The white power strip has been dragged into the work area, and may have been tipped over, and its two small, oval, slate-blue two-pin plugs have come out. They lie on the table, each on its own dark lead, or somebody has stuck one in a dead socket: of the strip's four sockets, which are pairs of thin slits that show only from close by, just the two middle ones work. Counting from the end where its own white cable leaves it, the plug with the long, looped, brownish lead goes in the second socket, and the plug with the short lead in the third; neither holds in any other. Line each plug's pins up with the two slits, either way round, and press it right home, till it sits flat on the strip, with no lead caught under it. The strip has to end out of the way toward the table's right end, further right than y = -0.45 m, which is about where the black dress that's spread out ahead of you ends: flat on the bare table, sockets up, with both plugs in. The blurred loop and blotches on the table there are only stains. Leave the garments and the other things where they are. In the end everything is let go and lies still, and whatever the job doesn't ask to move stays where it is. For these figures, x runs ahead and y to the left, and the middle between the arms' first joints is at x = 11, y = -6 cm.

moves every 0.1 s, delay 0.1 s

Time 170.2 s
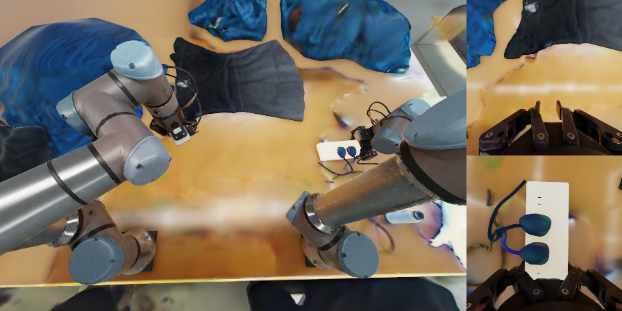C567 R641686334500600500490500599081 L453633320501600502600499504039

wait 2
R500504500
R500508500
R500511500
R500512500
R500510500
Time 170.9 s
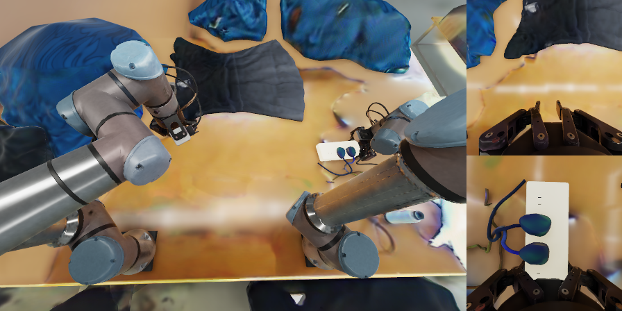C567 R641688334500600500490500599081 L453633320501600502600499504039

R500507500
R500504500
R500502500
hold
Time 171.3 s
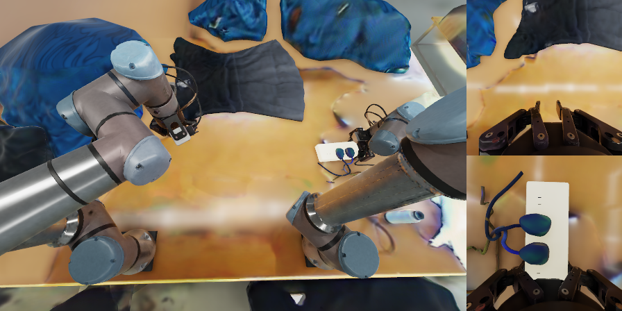C567 R641689334500600500490500599081 L453633320501600502600499504039

hold
R501500500500500500514
R500500500500500500507
R500500500500500500507
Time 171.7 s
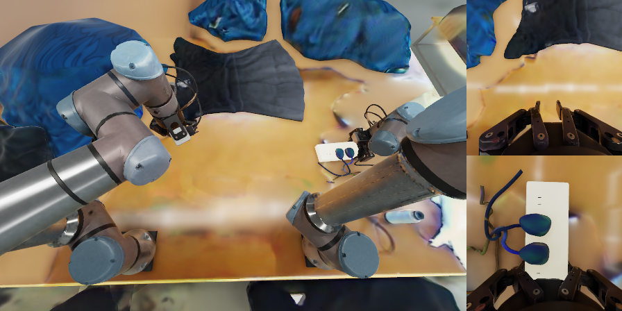C567 R641690333500600500490500599081 L453633320501600502600499504039

R500500500500500500507
R500500500500500500506
hold
hold
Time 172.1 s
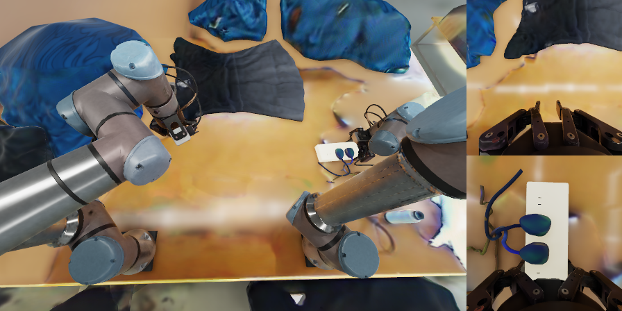C567 R641690333500600500490500599088 L453633320501600502600499504039

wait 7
R500493500
R500485500
R500477500
R501471501
R501463501
R500458500
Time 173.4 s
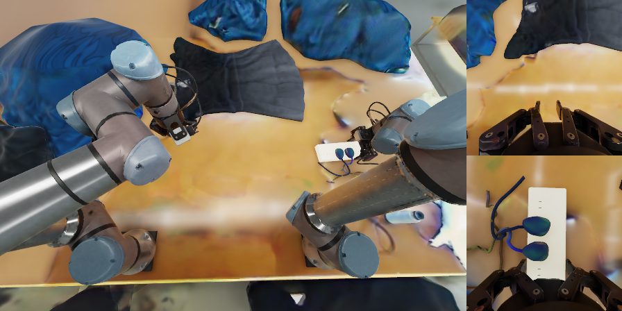C567 R641684333500600500490500599088 L453633320501600502600499504039

R500444500
R500432500
R500429500
R500429500
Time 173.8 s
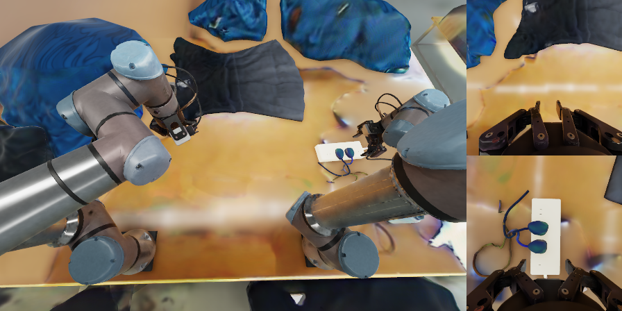C567 R641673333500600500490500599088 L453633320501600502600499504039

R500441500
R500452500
R500468500
R500480500
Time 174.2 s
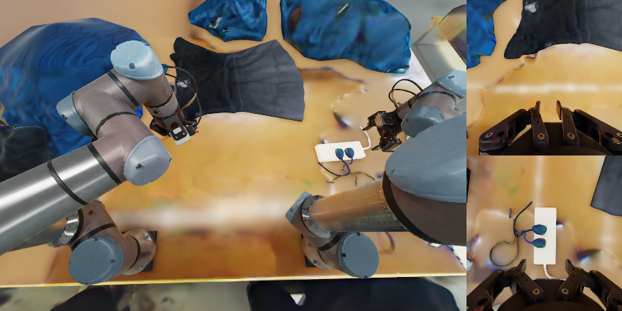C567 R641657333500600500490500599088 L453633320501600502600499504039

R500489500
R500494500
R500497500
hold
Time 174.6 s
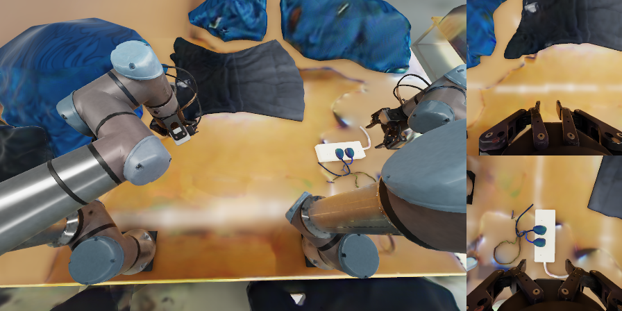C567 R641654333500600500490500599088 L453633320501600502600499504039

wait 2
R500502500
hold
R500502500
R500502500
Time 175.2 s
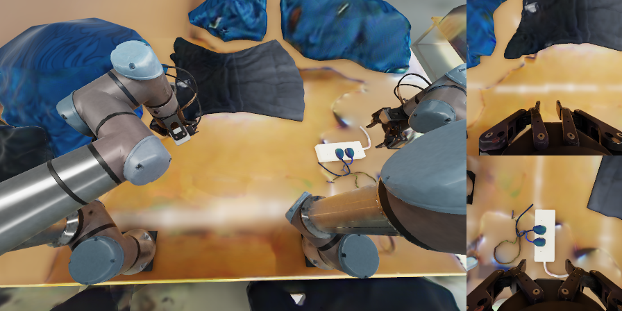C567 R641654334500600500490500599088 L453633320501600502600499504039

hold
hold
hold
hold
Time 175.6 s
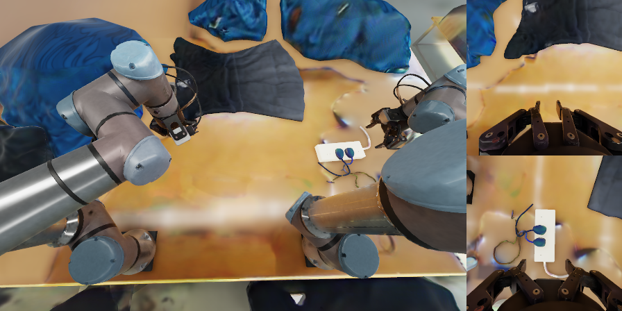C567 R641655334500600500490500599088 L453633320501600502600499504039

hold
hold
hold
hold
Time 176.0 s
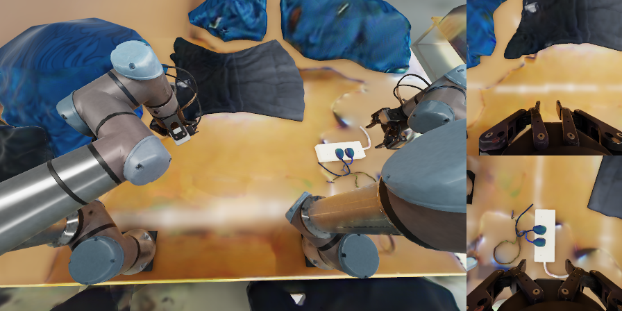C567 R641655334500600500490500599088 L453633320501600502600499504039

hold
hold
hold
hold
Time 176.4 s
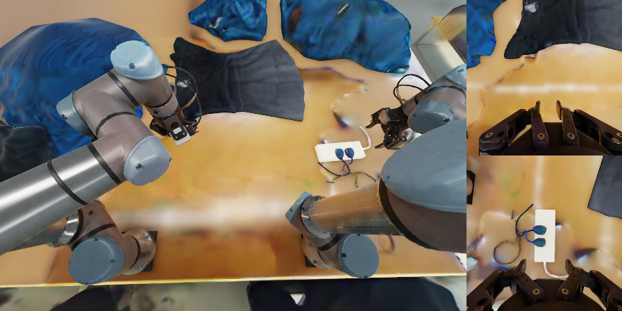C567 R641655333500600500490500599088 L453633320501600502600499504039

hold
hold
hold
hold
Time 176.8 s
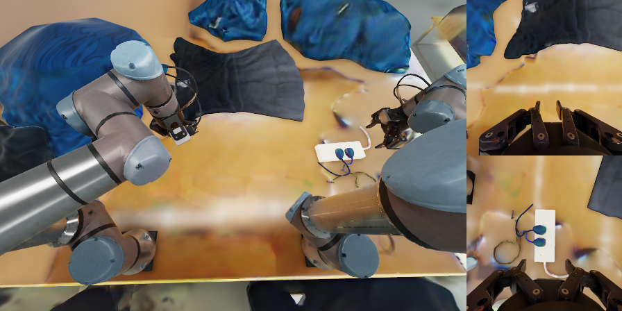C567 R641655334500600500490500599088 L453633320501600502600499504039

done
